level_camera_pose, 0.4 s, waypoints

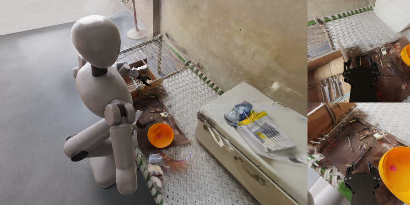R -98 1082 601, 30 68 67, 91 1 -41, 53. L -35 961 958, 78 62 5, 7 0 -100, 68. Camera 1181, 0 80 60, 100 -1 0
R475770400530568567591501459053 L491740490578562505507500400068

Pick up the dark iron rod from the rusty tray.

R467777399527564572594500465054 L491740490578562505507500400069
